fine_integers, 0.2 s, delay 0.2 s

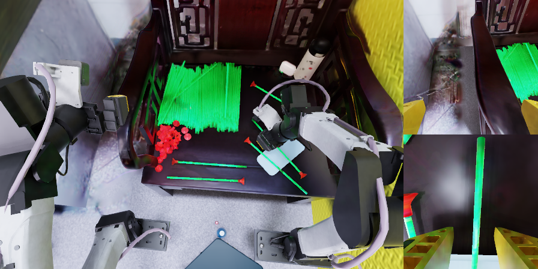R 327 -168 16, 17 18 -97, 68 -73 -2, 40. L 277 267 305, 83 -3 -56, -4 -100 0, 94. Camera 49 5 711, 36 7 -93, 9 -100 -4
32680,-16807,1633,-28048,-10978,-3503,3952,27653,26700,30495,27605,-518,14635,9400

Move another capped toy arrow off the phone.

32557,-17209,1682,-28396,-10776,-3526,4012,27658,26699,30508,27600,-520,14643,9400
